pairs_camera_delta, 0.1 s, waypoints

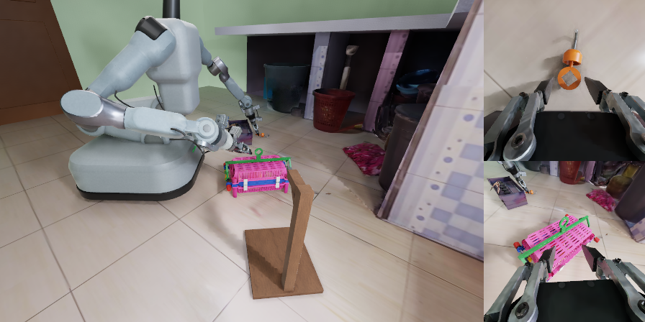R 19 -40 973, 51 23 83, 83 12 -54, 53. L 137 -235 1799, 35 81 46, 14 44 -89, 61. Camera 712, 0 -87 -49

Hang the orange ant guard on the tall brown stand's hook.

R: position x=+0 y=+1 z=+0 grip=+1 | L: position x=+2 y=+0 z=+1 rotation rx=+0.1 ry=+0.0 rz=-0.2 grip=-61
